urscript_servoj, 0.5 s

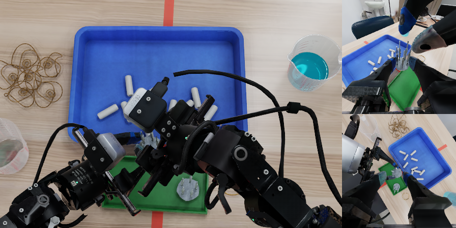R joints 20 29 -44 114 37 8 -66, 254 8 192, 31 54 -78, 86 -51 0, 39. L joints 3 -37 44 92 -20 -8 -8, 255 14 136, 62 -72 -32, -75 -66 1, 30. Camera 53 -39 900, 32 2 -95, 7 -100 0
servoj([0.3423, 0.5080, -0.7625, 1.9854, 0.6400, 0.1468, -1.1463]) # right
rq_move(147) # right
servoj([0.0462, -0.6405, 0.7737, 1.5978, -0.3560, -0.1316, -0.1320]) # left
rq_move(174) # left

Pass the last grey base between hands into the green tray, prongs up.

servoj([0.3317, 0.5582, -0.7159, 2.0683, 0.6856, 0.0887, -1.2181]) # right
rq_move(145) # right
servoj([0.1438, -0.7113, 0.7757, 1.5318, -0.3296, -0.1291, -0.3204]) # left
rq_move(188) # left
